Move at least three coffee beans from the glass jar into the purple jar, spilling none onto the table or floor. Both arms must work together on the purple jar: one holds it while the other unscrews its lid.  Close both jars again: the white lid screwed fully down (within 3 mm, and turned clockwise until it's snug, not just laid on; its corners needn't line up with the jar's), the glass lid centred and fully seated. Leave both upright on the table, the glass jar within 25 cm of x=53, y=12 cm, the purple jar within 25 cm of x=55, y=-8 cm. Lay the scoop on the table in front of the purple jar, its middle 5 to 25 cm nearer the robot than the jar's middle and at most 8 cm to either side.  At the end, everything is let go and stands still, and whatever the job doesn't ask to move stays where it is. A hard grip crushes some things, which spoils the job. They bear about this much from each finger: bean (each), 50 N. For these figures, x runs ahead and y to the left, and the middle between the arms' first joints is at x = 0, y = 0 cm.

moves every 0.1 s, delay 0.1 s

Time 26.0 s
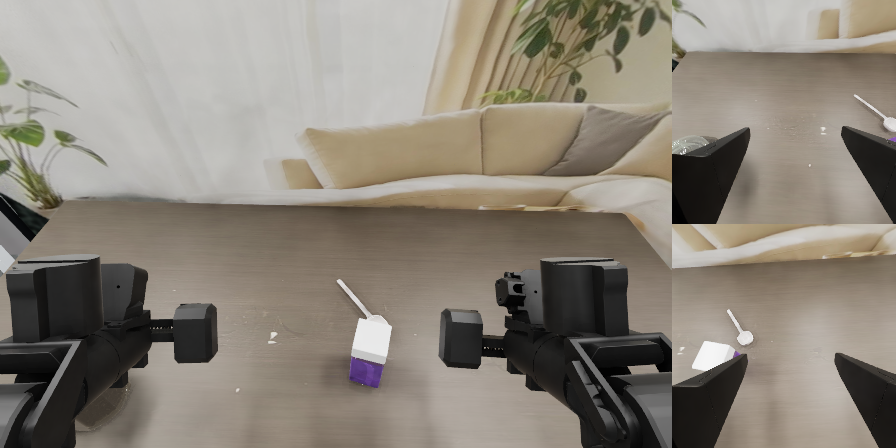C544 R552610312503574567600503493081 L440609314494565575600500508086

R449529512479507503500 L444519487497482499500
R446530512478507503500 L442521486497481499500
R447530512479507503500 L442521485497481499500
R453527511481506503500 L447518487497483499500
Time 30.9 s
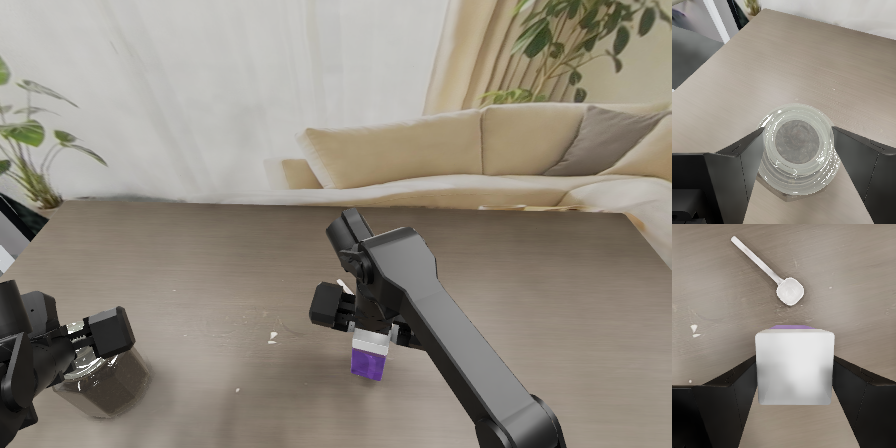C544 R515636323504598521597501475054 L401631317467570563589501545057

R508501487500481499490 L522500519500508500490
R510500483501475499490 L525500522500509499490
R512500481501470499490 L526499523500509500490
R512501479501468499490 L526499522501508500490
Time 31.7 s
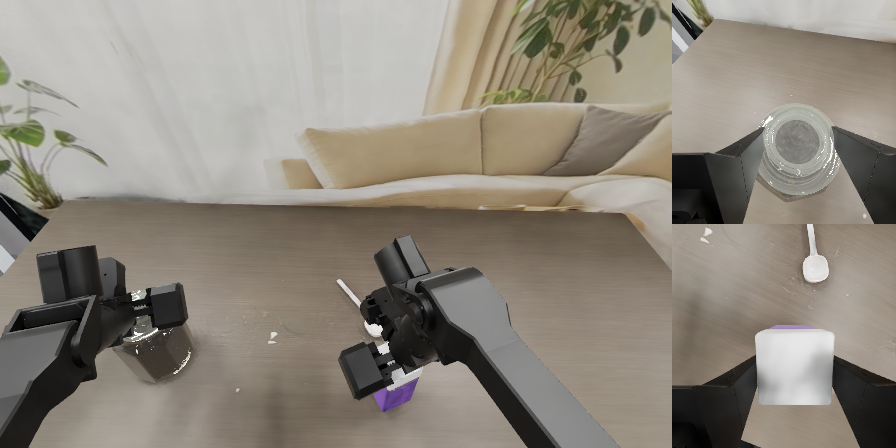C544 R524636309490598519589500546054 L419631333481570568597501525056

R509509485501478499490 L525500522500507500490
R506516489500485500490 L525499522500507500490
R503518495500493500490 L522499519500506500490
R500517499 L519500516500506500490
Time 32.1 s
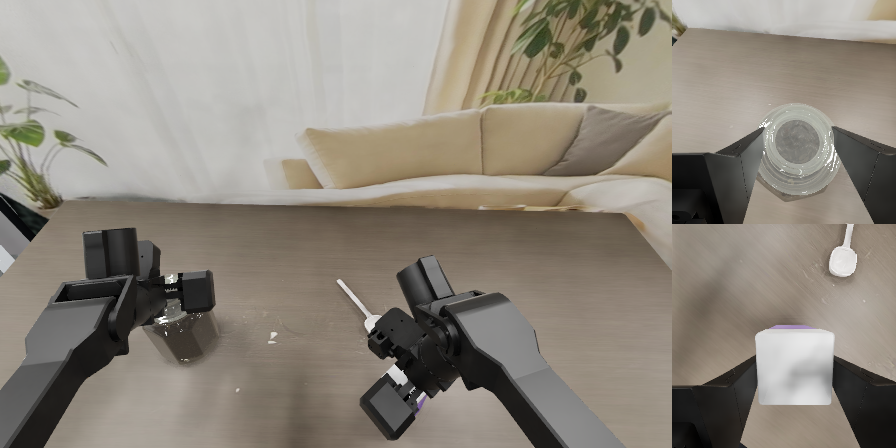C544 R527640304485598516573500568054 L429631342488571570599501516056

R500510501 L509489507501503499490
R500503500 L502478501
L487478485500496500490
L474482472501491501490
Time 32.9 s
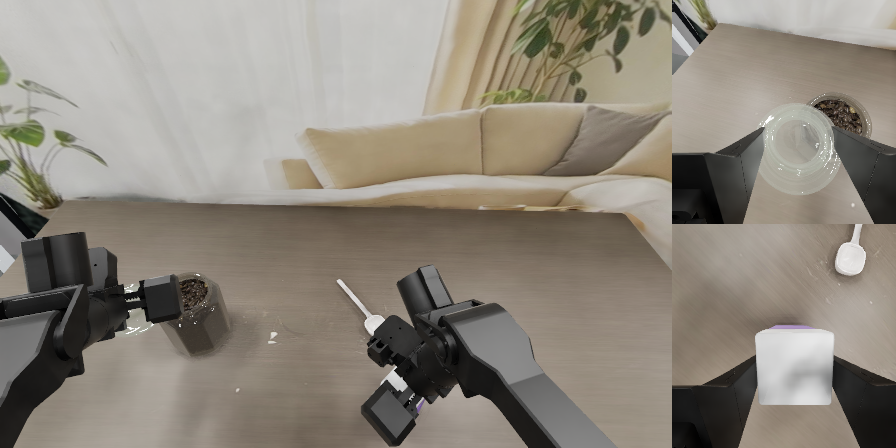C544 R527643304485598516572500570054 L417624328478571567595501530056

L473542474500491500490
L486557487500496500490
L495563496
L495562497
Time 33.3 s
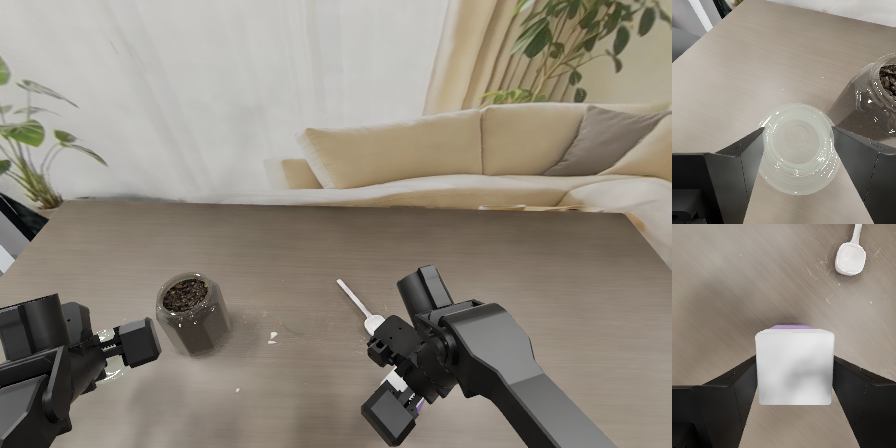C544 R527643304485598516572500569054 L407642318471571564591500541056

L497548499
L498538499
L499524501
L499516501
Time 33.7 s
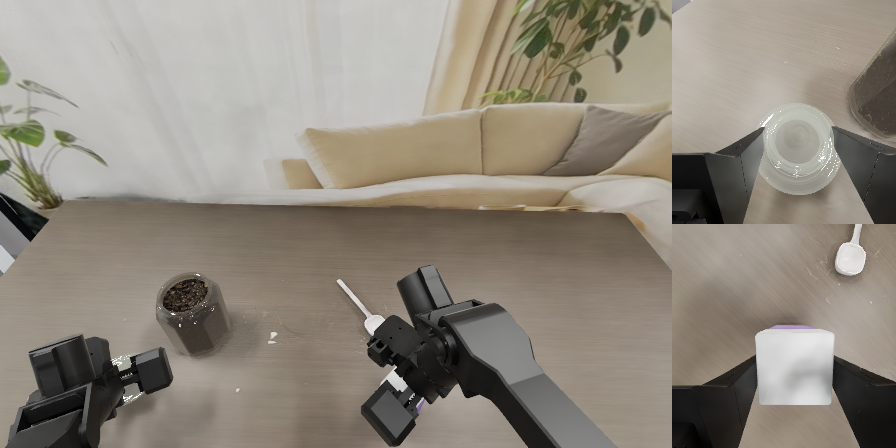C544 R527643304485598516572500569054 L406661317471571564591500541056

L499506501
hold
hold
hold
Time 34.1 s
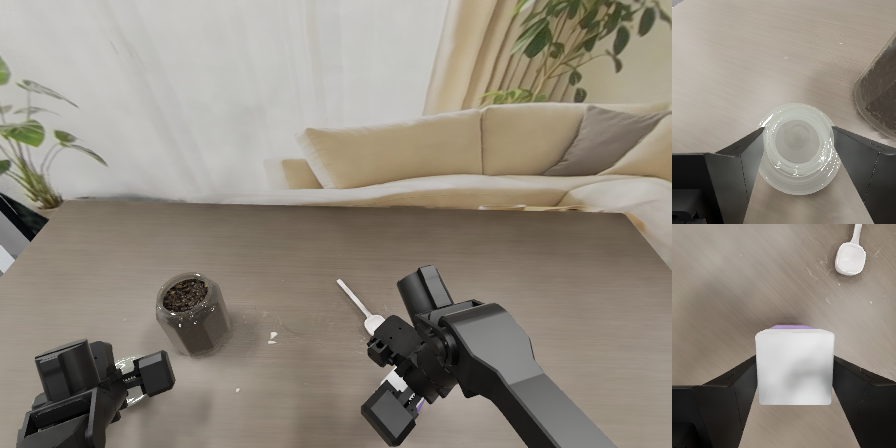C544 R527643304485598516572500569054 L406663318471570565591500541056

hold
R500500500500500500524 L501501499500500500525
R500500500500500500524 L501501499500501500525
R500500500500500500517 L500500499500500500517
L499498501
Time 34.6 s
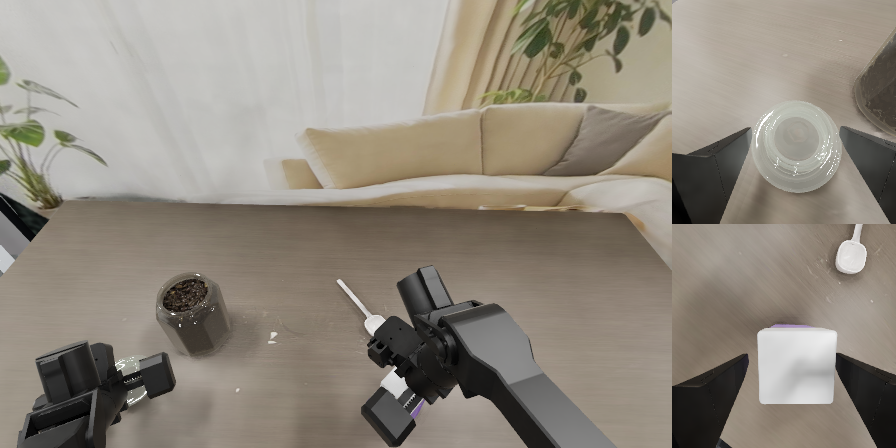C544 R528644304485598516572500569078 L406664317471571565591500540082

hold
hold
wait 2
L503493493
L507485486
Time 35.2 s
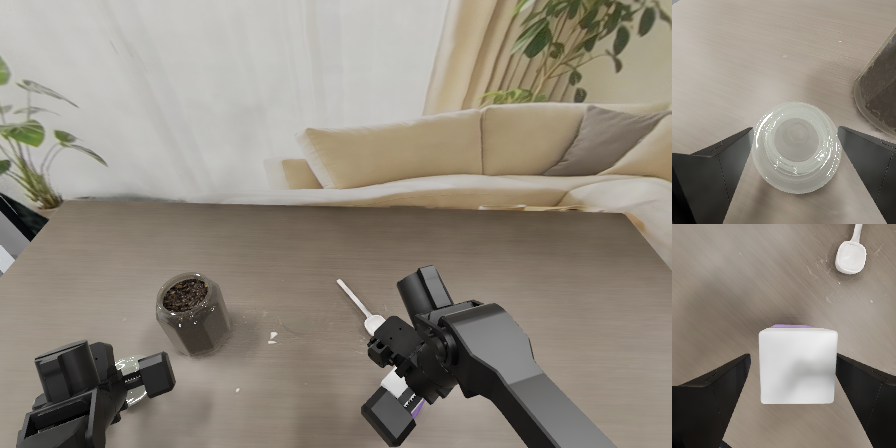C544 R528644304485598516572500569076 L406663317471570565592500540079

R500501500498500499500 L521479479500504500500
R500501500496500497500 L534478476501508500500
R501500499494500495500 L550484481502515500500
R501499500493500493500 L560490487502520500500
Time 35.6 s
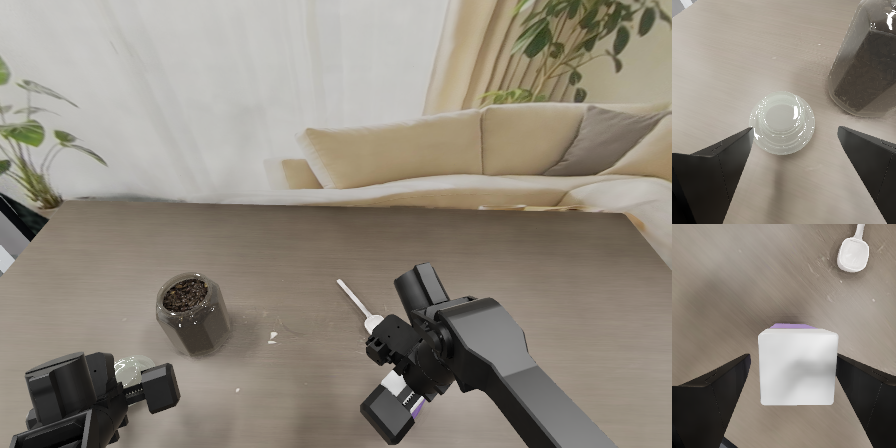C544 R527644304487598512572501570076 L416655309476570568594500533079

R501500500492500493500 L564492490502522501500
R501501500493501493500 L564492490503521501500
R500501499495501495500 L564493491503521500500
R501500500496500496500 L565495490503521499500
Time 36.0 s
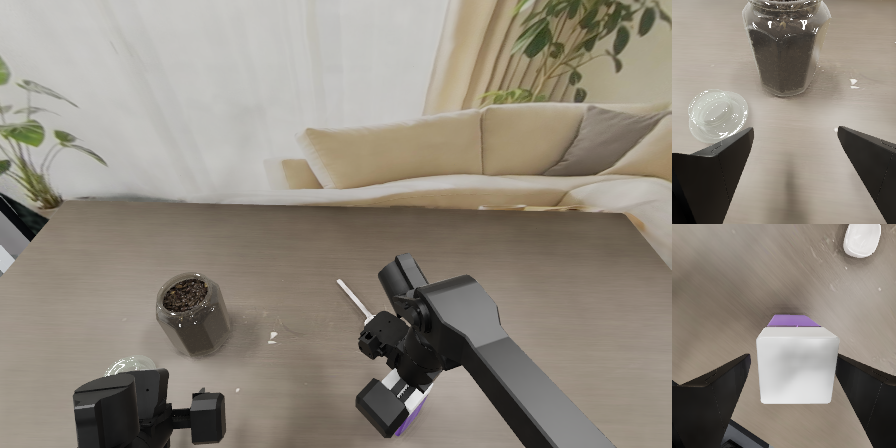C544 R528644304496600503572501569076 L441651304497567574600500504079

L565496491504521499500
L565499492505520499500
L564502493506520498500
L564504493506520498500
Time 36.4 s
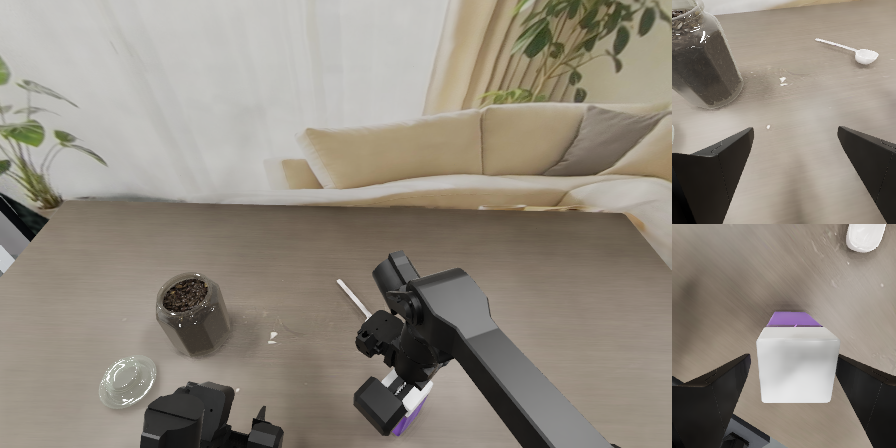C544 R528644304499600500572501569076 L467650300520562576597499475079

L564508495507519497500
L565510496507519496500
L564513496508518495500
L563514497509518495500
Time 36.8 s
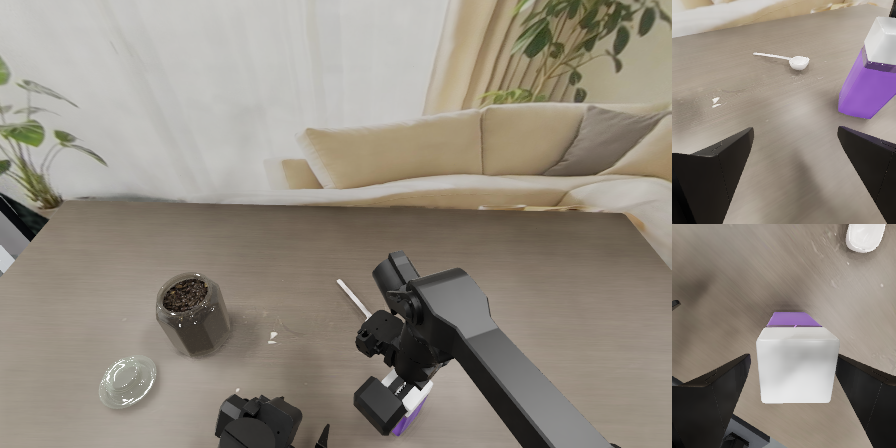C544 R528644304499600500572501569076 L492653298543554573587499450079

L558513497508516496500
L552512498507515496500
L539508498506511497500
L527506499504508498500
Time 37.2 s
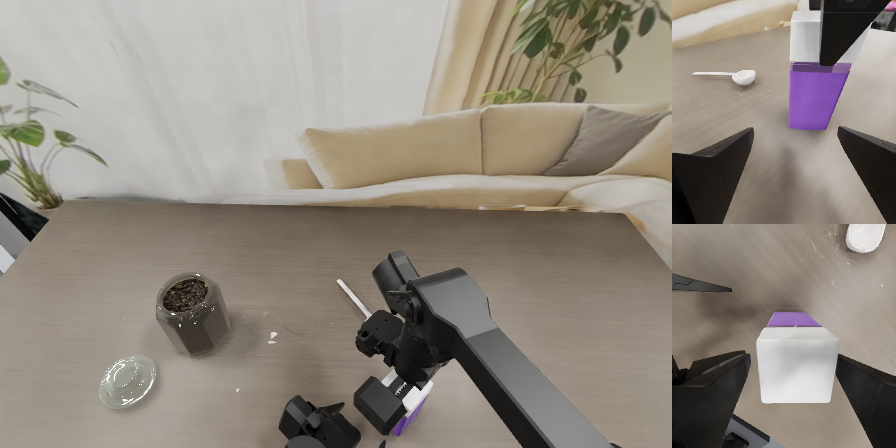C544 R528644304499600500572501569076 L514659296561543566574500432079

L513503500502504499500
L505501500
hold
hold
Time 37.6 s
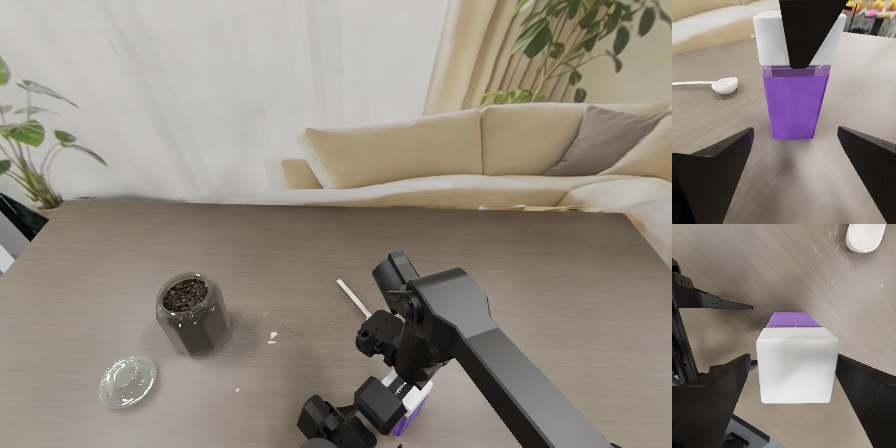C544 R528644304499600500572501569076 L519660296565541564570500429079

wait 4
L505503506502500498500
R501499501499501500500 L510506511504500496500
L514508515506500494500
L516509517507501493500
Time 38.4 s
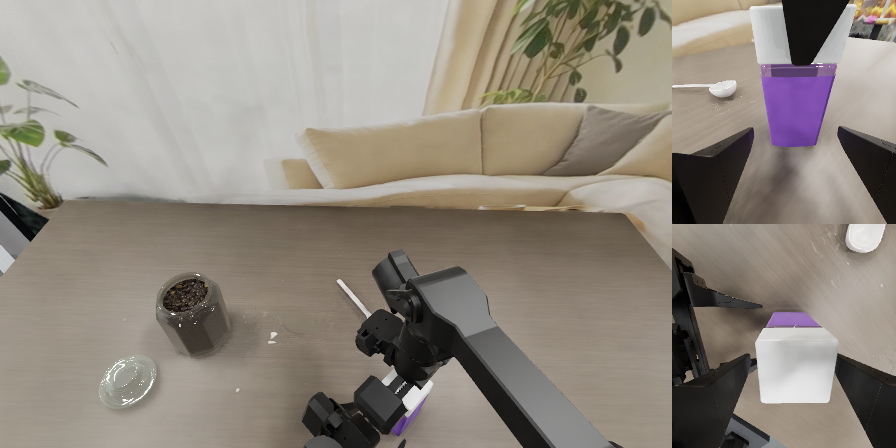C544 R528643304499600499572501569076 L522662299566536565570500429079

L514508515506501494500
L511507512505501495500
L506504506503500497500
L502502502
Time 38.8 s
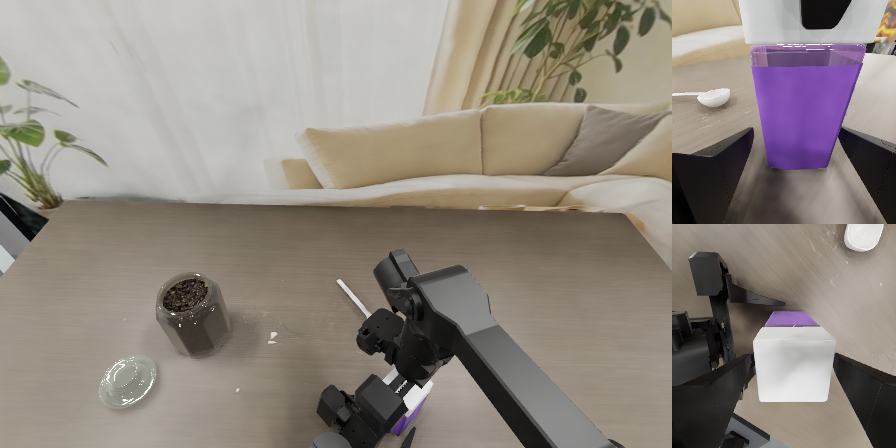C544 R528643304499600499573501569076 L527665304570526567569500428079

hold
hold
hold
R500500500500500500460 L500500499500500500460
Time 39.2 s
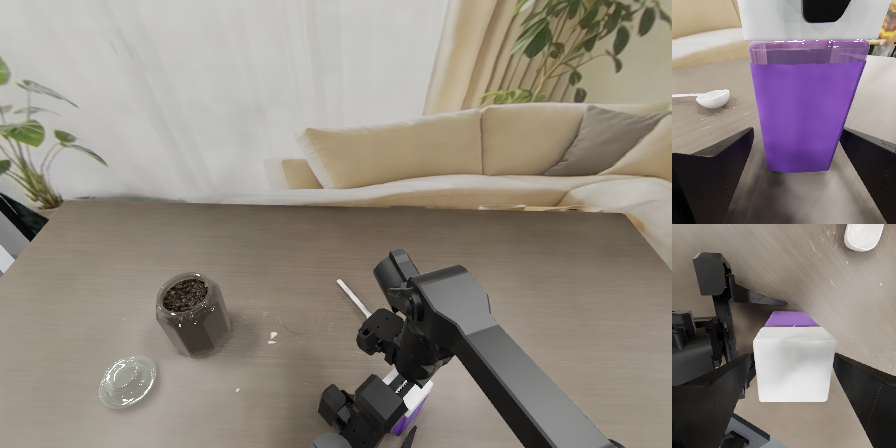C544 R528643304499600499573501569076 L528665304570525567569500428079

R500500500500500500460 L500500500500500500460
R500499500500500500460 L500501500499500501460
R500500500500500500460 L501500499500500500460
R500500500500500500460 L501500500500500500460
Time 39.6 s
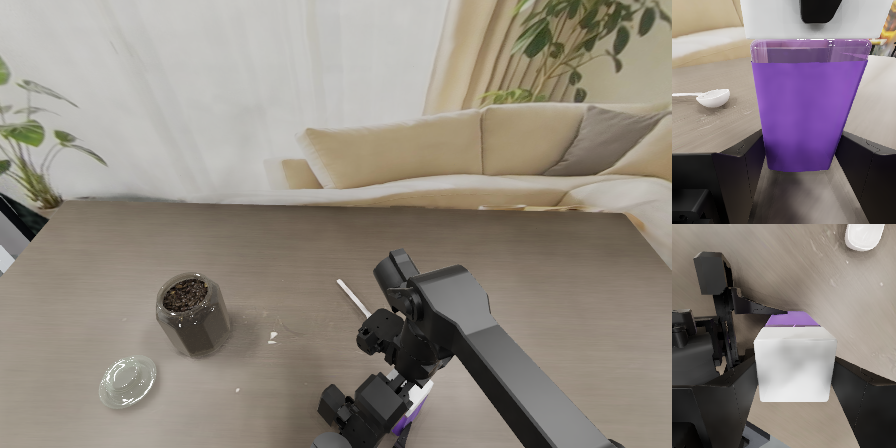C544 R528643304499600499572502569054 L528665304570525567570499428052

R500500500500500500460 L500500500500500500460
R500500500500492499490
R500500500500484499490
R501499500500465499490
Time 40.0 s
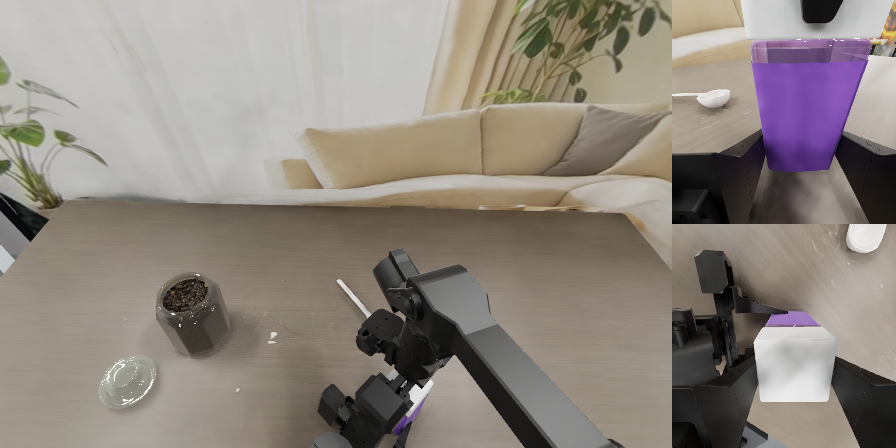C544 R528643304499600499569501573054 L528665305569525568570500428052

R501499499501450499490
R501499499501441499490
R501500500500438499490
R501499500500440499490
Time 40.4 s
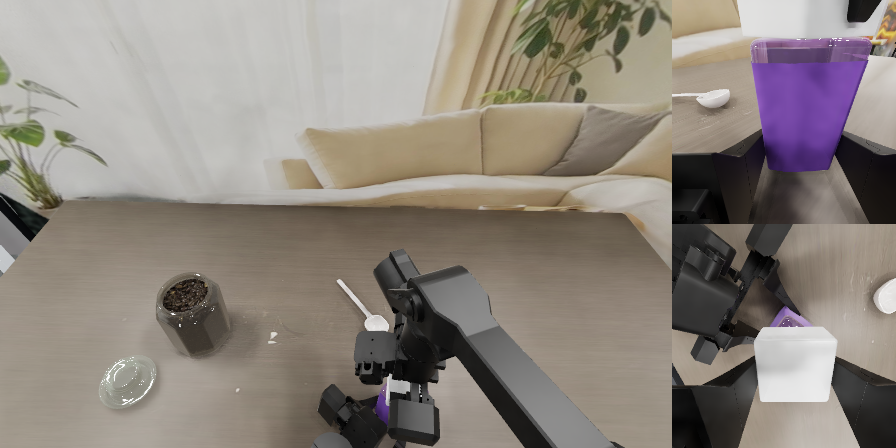C544 R529643304500600499506501600054 L528665304569525567570500428052

R502499500501442499490
R501500500501460499490
R501500500500474500490
R501489500499489500490
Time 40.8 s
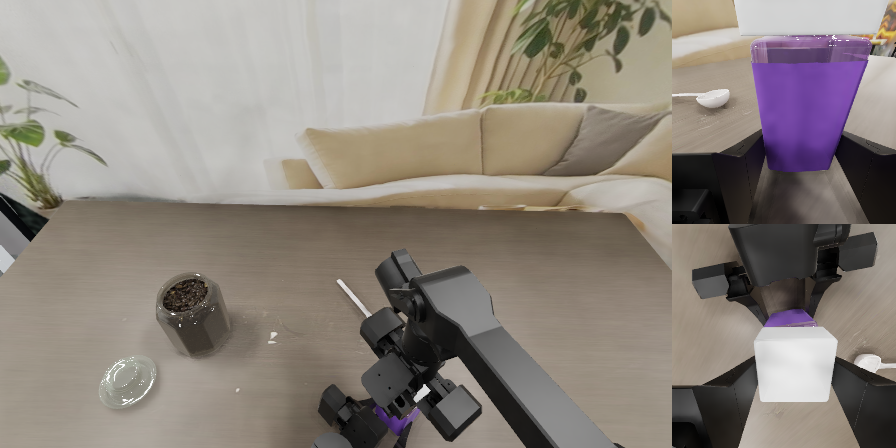C544 R529643305501600499442501581054 L528665304570525567570500428052

R500479500500496500490
R500476499
R500479499
R500488500
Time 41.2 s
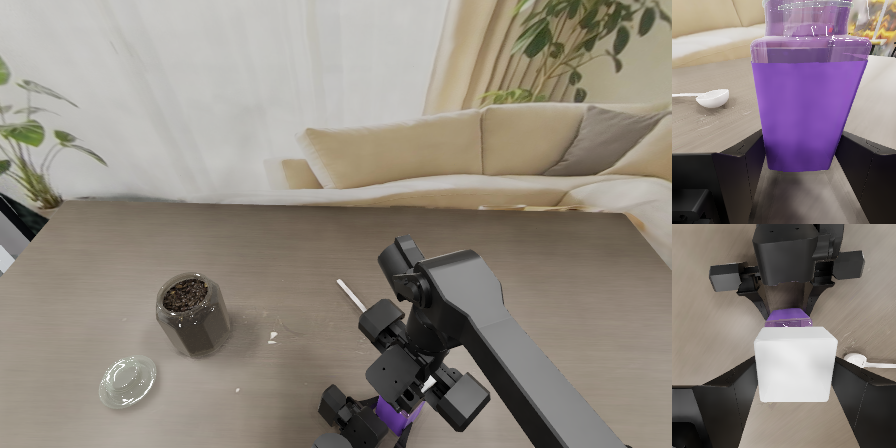C544 R529636305500600500437501578054 L528665304570525567570500428052

R500496500
hold
hold
hold
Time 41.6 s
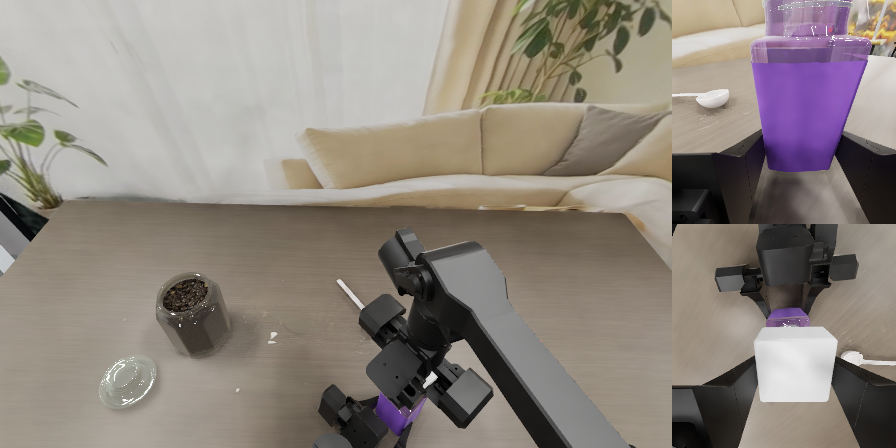C544 R528633305500600499437501578054 L528665304570525567570500428052

L492497502500498500490
L484494504500495500490
L466495509500489500490
L453498512500486500490
L443500516500483500490
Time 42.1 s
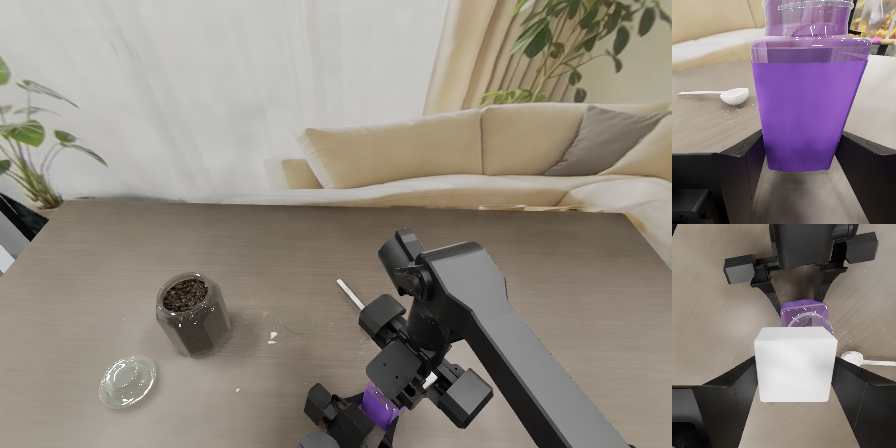C544 R528634305501600499437501578054 L519664307563526573576500435052

L440499516500482500490
L439500516500481500490
L438500515500480500490
L438500516500481500490
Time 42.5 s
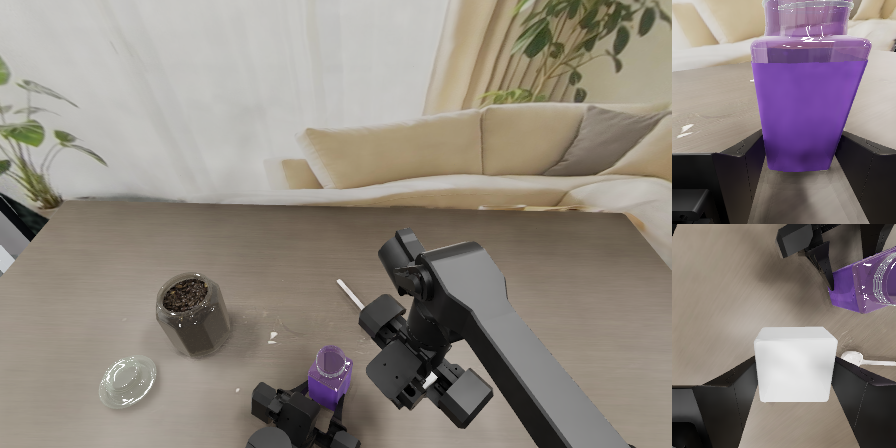C544 R528634305501600499437501578054 L495664314542526587590501456051

L438500516500481499490
L438500516500481499490
L441500515500482500490
L450500516500487500490
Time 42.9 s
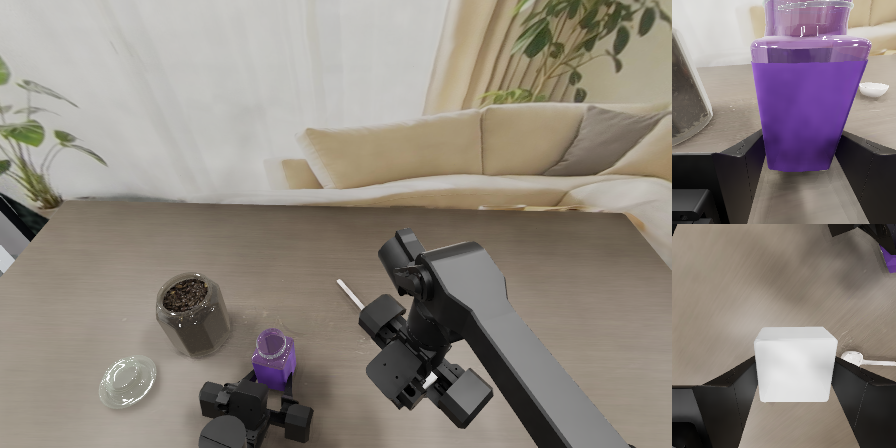C544 R528634305501600499437501578054 L471663321518525595598500481051

L461500519500493500490
L477504515
L487507510
L495505504
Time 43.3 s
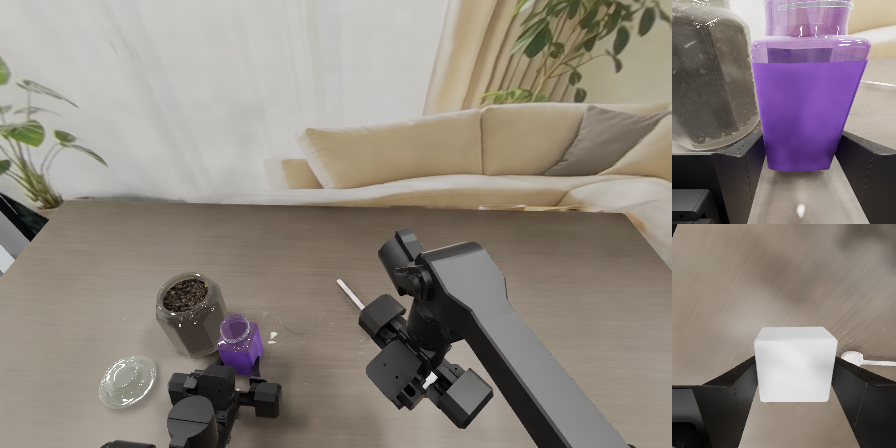C544 R528634305501600499437501578054 L457665328509526596600500491051

L497500502
hold
hold
hold
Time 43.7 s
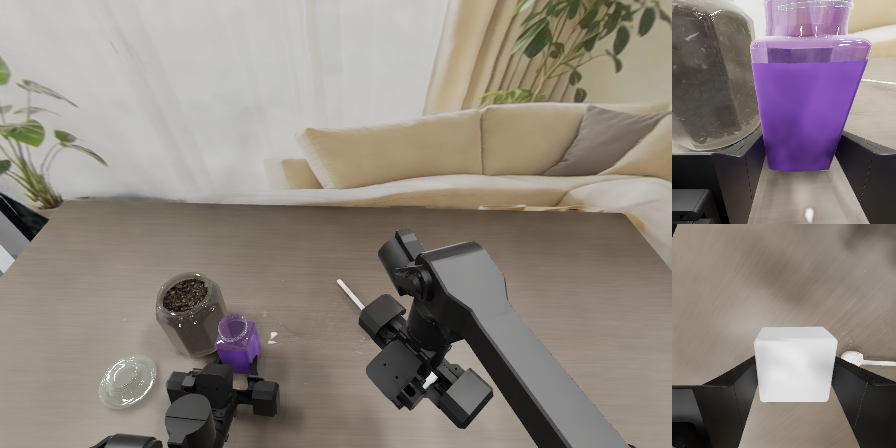C544 R528634305501600499437501578054 L456665328509526596600500491051

hold
L500500500500500500526
L500501500500500500526
L500500500500500500524
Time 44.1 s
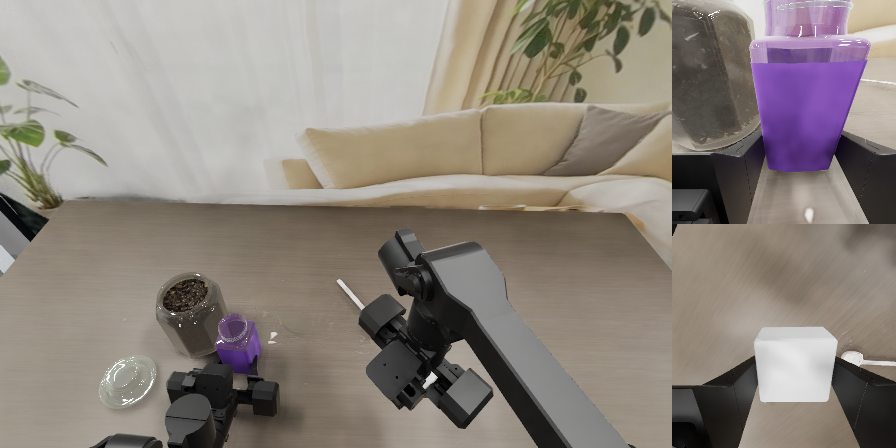C544 R528634305501600499437501578054 L456665328509526596600500491062

hold
hold
hold
hold
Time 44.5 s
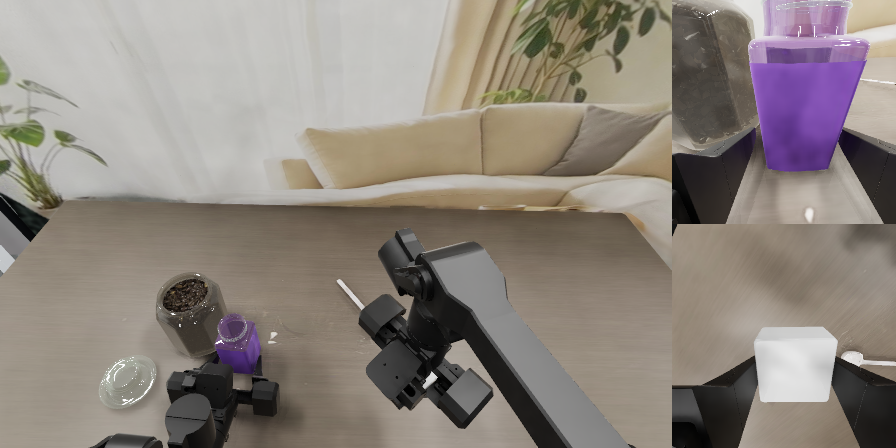C544 R528634305501600499437501578054 L456666328509526596600500491076

hold
L500488498498500500500
L500477496495500500500
L499460492489499501500
L499449489484499502500
L497444488477500502500
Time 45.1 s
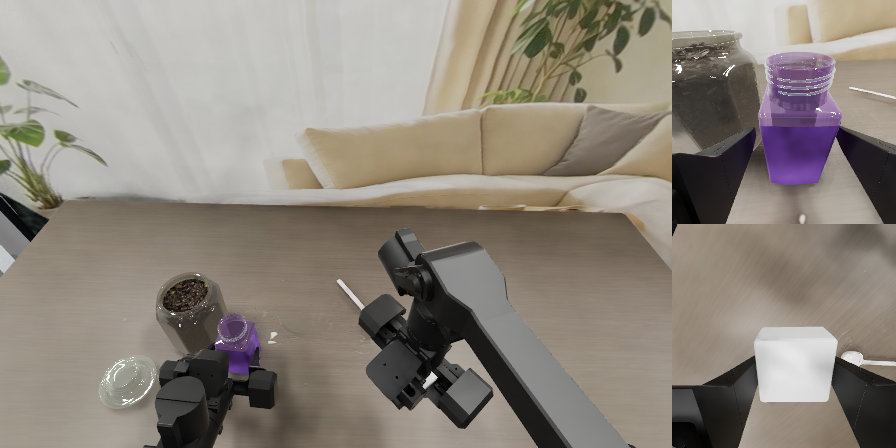C544 R528634305501600499437501578054 L456654327509535593600500491076

L494442490473499502500
L483460501470496500500
L473481511469493499500
L466495518468491499500
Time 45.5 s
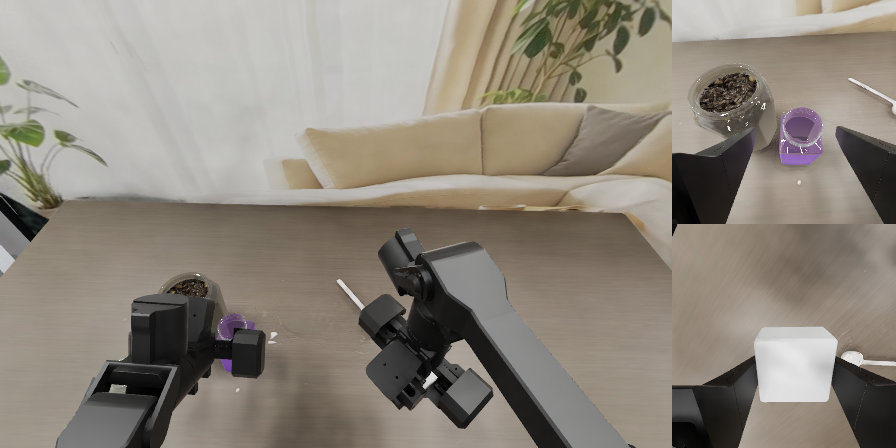C544 R528634305501600499437501578054 L452635325504567574600499495076

L466497520468491499500
L468498519471492499500
L471498517473493500500
L479499512480495500500
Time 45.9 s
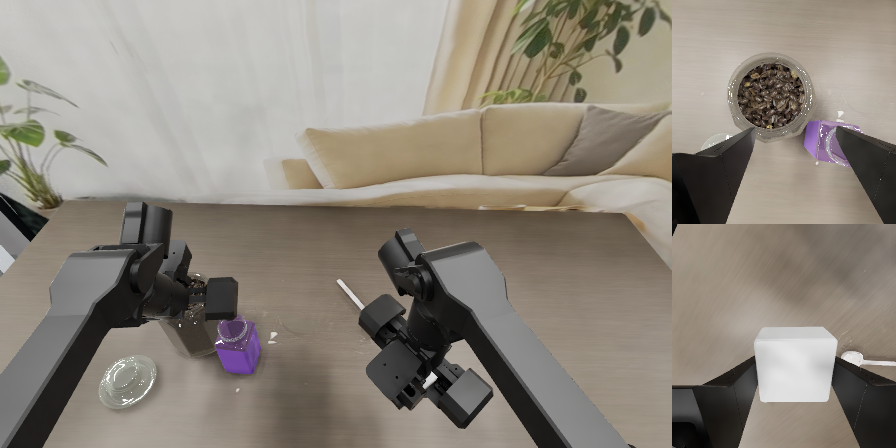C544 R528634305501600499437501578054 L439634333498592539600499507076

L485499508487496500500
L493500503494498499500
L498500501
hold
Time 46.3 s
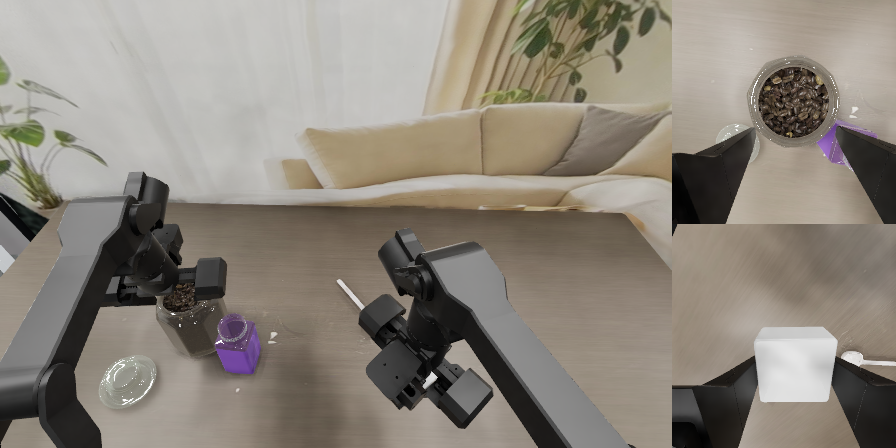C544 R528634305501600499437501578054 L434633336496597523599501511076

hold
hold
hold
L499502501501504500460
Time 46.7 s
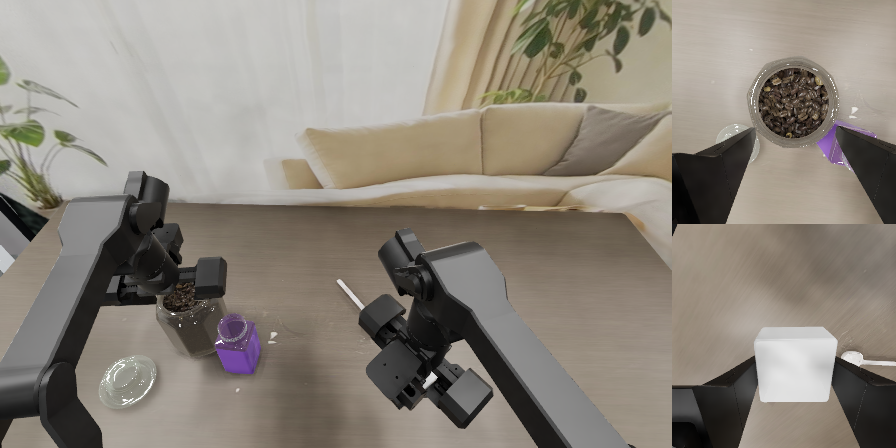C544 R528634305501600499437501578054 L434633336496597523599501511076

L499503502501509500460
L497505503502517500460
L497505505503522501475
L496507505504526500500
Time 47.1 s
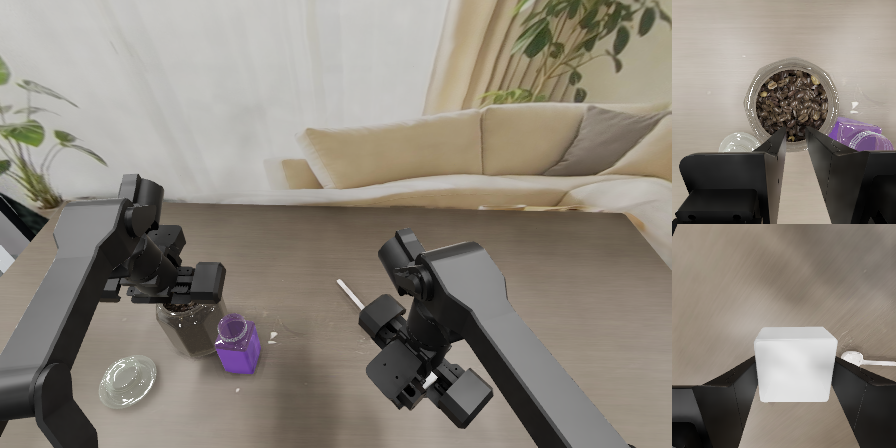C544 R528634305501600499437501578054 L433635337501597525600500495017

L496507505504528500500
L496507505503527500500
L496507505503525500500
L497505504503519500500
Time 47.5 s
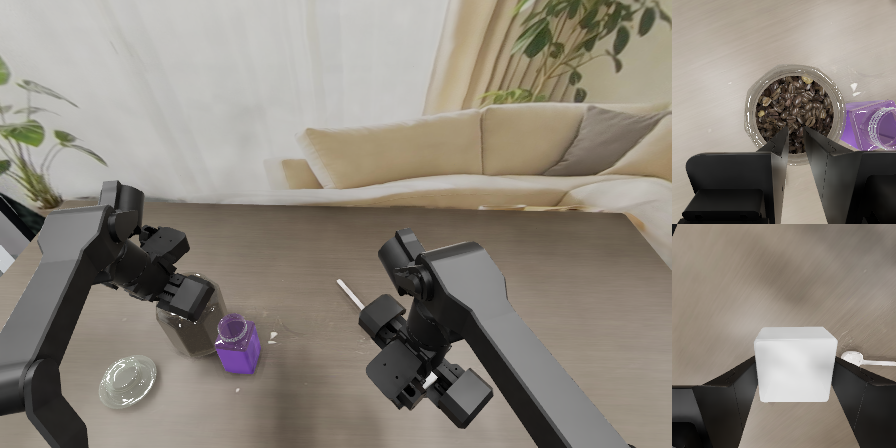C544 R528634305501600499437501578054 L431638339513595528591500459014

L498503503502514500500
L499507502501507500500
L499510501
L500511500
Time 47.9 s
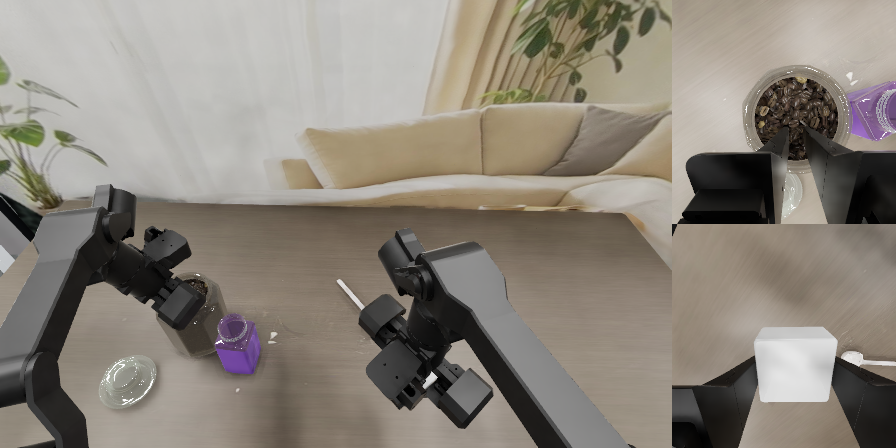C544 R528634305501600499437501578054 L431640340518594527583500444014

L500508500
L499505500
L499503500
L500504499
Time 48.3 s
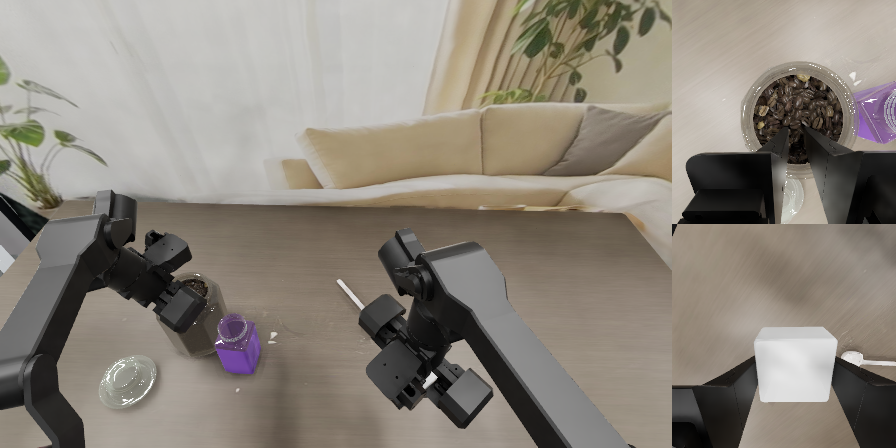C544 R528634305501600499437501578054 L431642340518594529583501445014

L500503500
L500504499
L500503500
L500503500
L500503500
L500504499
L500504499
L500503500
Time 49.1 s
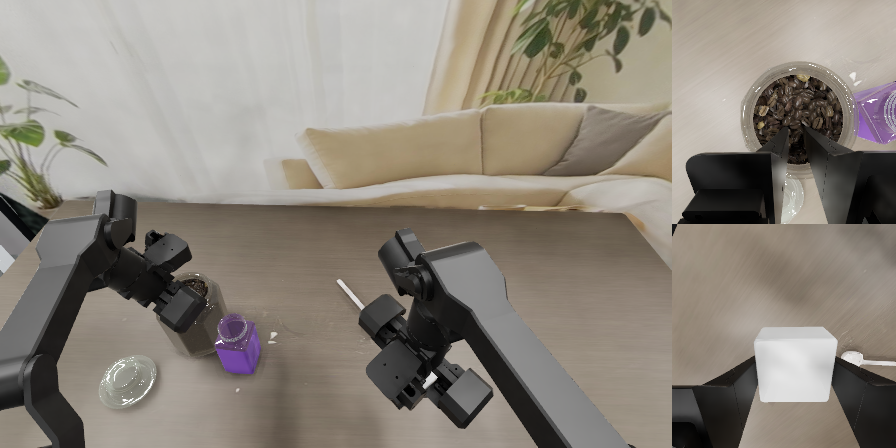C544 R528634305501600499437501578054 L431642340518594529583501445014

L500503500
L500503499
L500504499
L500504499
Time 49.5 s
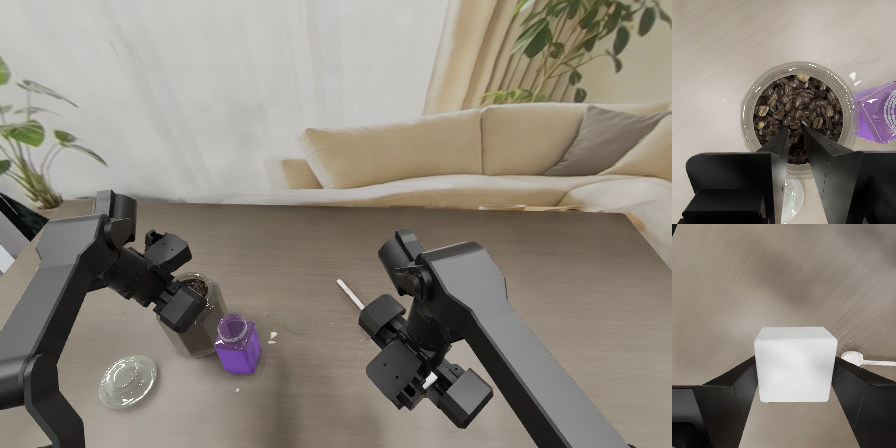C544 R528634305501600499437501578054 L431642340518594529583501445014

L500503500499500500495
L500504500499500500495
L500503500499500500495
L499503499499500500495
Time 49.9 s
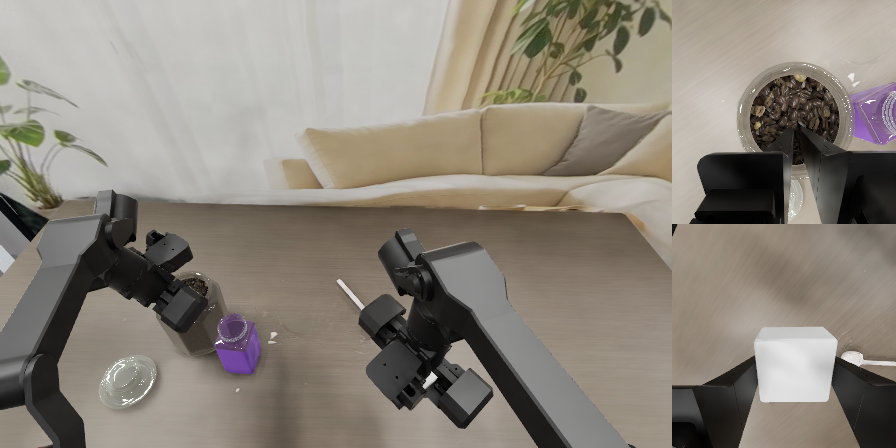C544 R528634305501600499437501578054 L431642340519594529583500444006

L499502500499500500495
L499503499
L499503499
L499503499
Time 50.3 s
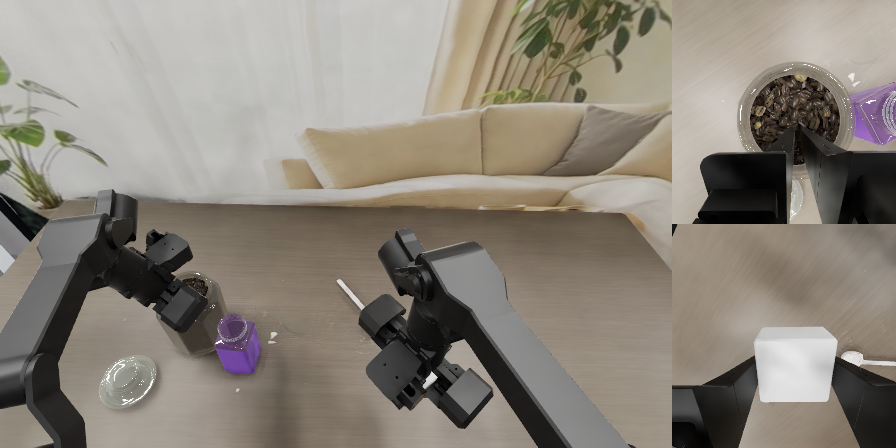C544 R528634305501600499437501578054 L431642340519594529583500444004

L500491499499500500507
L500480499
L501480498499489500500
L503483497499478500500
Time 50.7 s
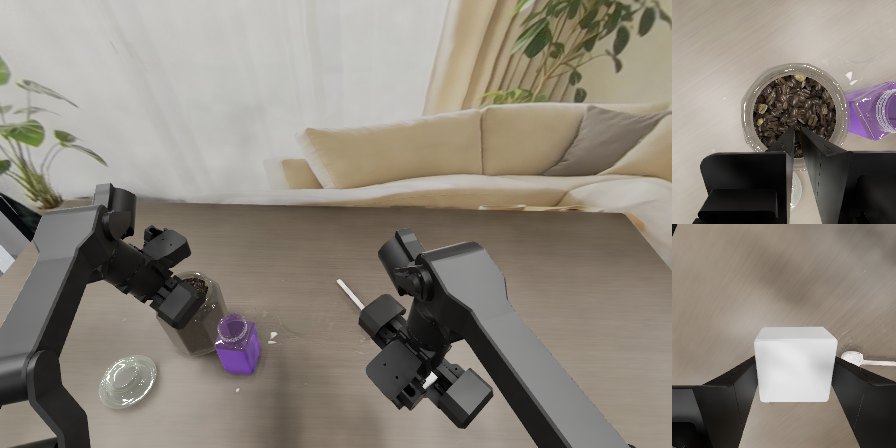C544 R528634305501600499437501578054 L431638340518595527584499446004

L505492495497470500500
L505495494497467500500
L504497495497469500500
L504498495497471500500
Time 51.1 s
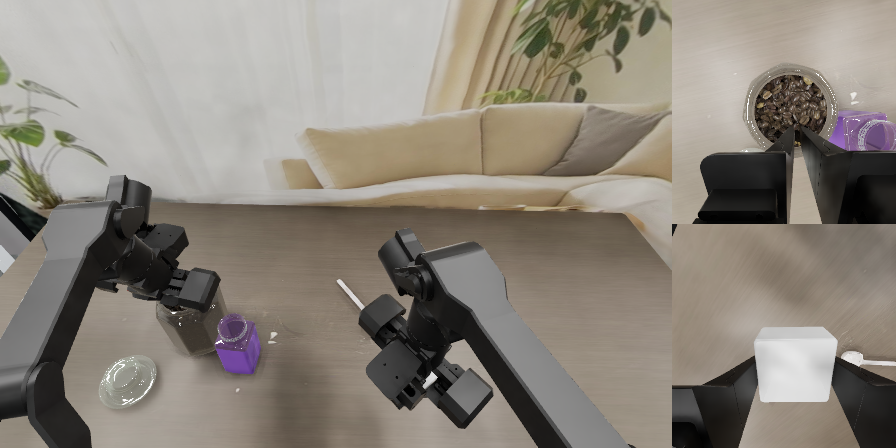C544 R528634305501600499437501578054 L433635338505596528599500483004

L503498496498479500500
L502498497499485500500
L501498499500493500500
L500498500
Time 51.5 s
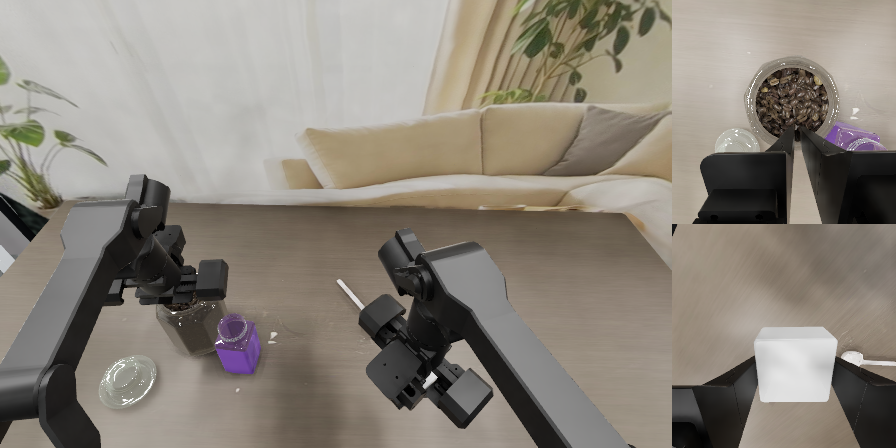C544 R528634305501600499437501578054 L434635337497597525600501510004

L500498500
L499498500
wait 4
L509499497
L519500495
L531500491
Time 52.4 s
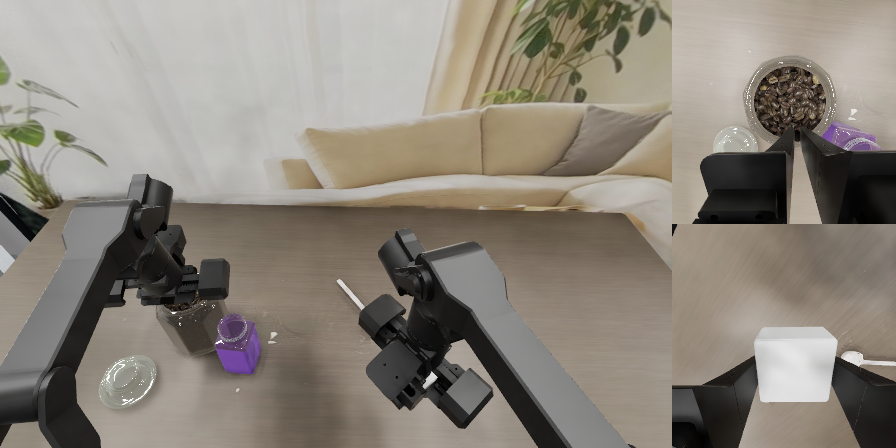C544 R528634305501600499437501578054 L436634336496597525599501511004

L539501488
L541504488
L539507489
L526512492499500499500
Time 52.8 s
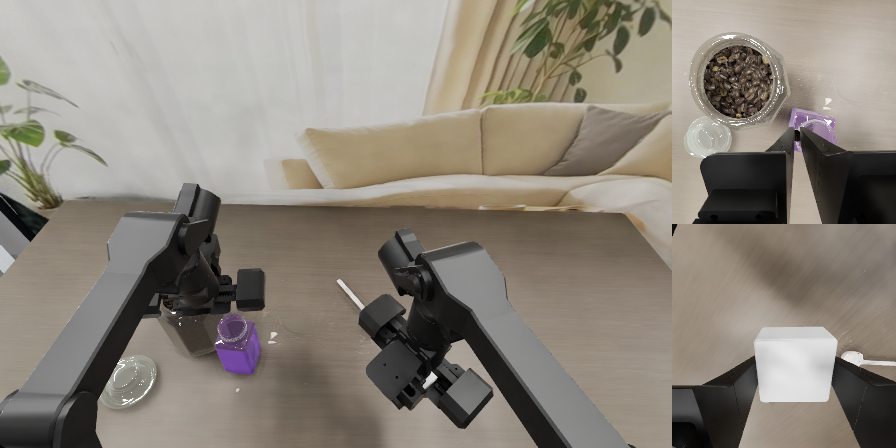C544 R528634305501600499437501578054 L451635331496597525599502510004

L517514495
L506508499
L502503500
hold
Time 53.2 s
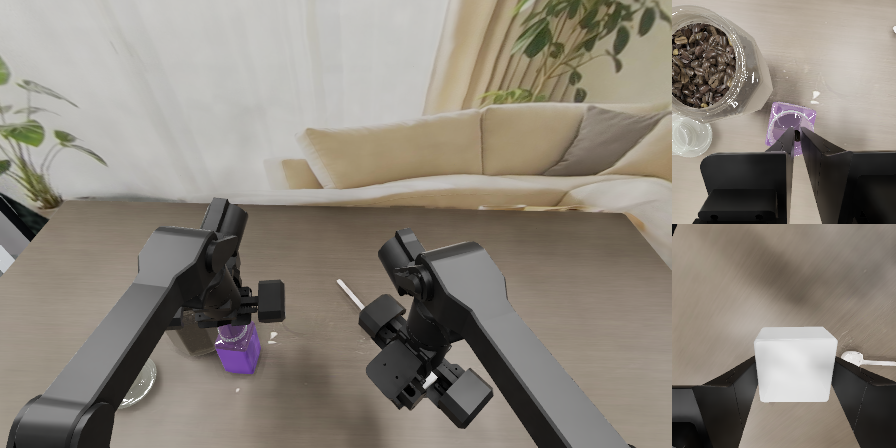C544 R528634305501600499437501578054 L457638330496597525599501510004

hold
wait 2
L500500500500500500514
L500500500500500500511
L500500500500500500506
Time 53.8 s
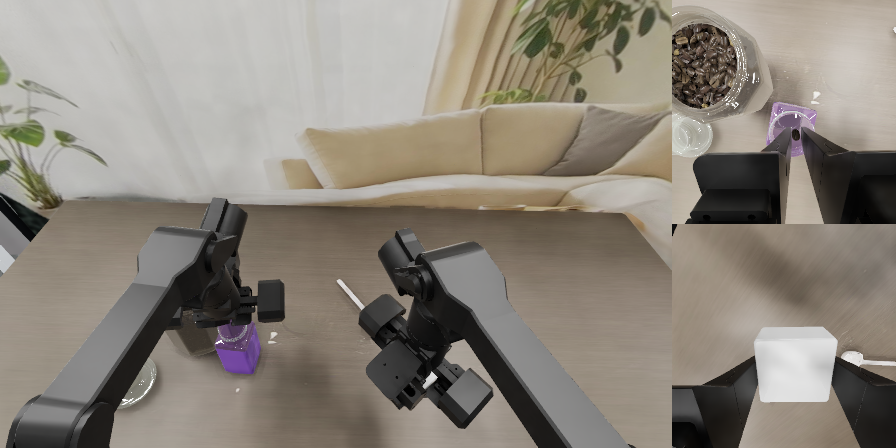C544 R528634305501600499437501578054 L457638330496597525599501510014

hold
hold
hold
hold
